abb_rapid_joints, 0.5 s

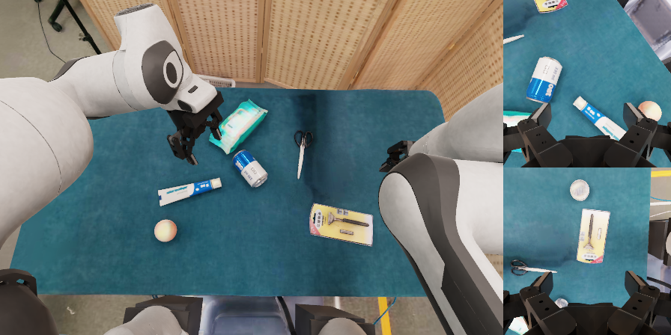R joints -1 -40 -1 -152 0 114 44, 341 -259 326, 2 0 -100, -100 1 -2, 85. L joints -3 3 -3 -125 -18 108 77, 450 135 236, -33 -27 -91, -84 52 15, 85. Camera 166 14 863, 36 1 -93, 6 -100 1
T_ROB_R: MoveAbsJ [-0.9,-39.8,-0.6,-152.2,-0.2,113.5,44.1], vmax, fine, tool0;
T_ROB_R: g_MoveTo 85.0;
T_ROB_L: MoveAbsJ [-3.3,2.6,-2.8,-124.7,-18.1,108.5,77.5], vmax, fine, tool0;
T_ROB_L: g_MoveTo 84.9;

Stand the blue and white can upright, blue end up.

T_ROB_L: MoveAbsJ [-4.4,27.3,-5.0,-108.6,-28.7,105.5,95.3], vmax, fine, tool0;
